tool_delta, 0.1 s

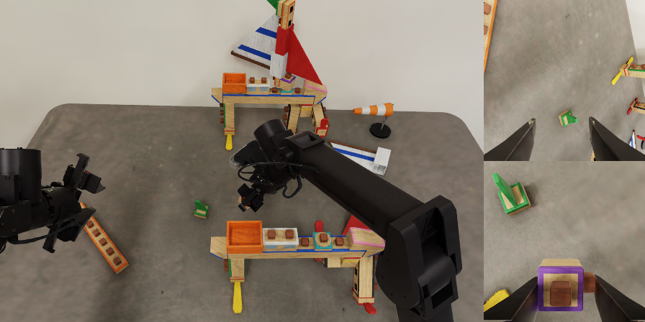R 31 636 428, -37 91 18, 62 10 78, 42. L -270 514 337, 18 75 63, 40 -64 65, 45. Camera 716, 1 76 65, 100 -1 0

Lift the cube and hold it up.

R512510476506511509458 L497537508487495492501
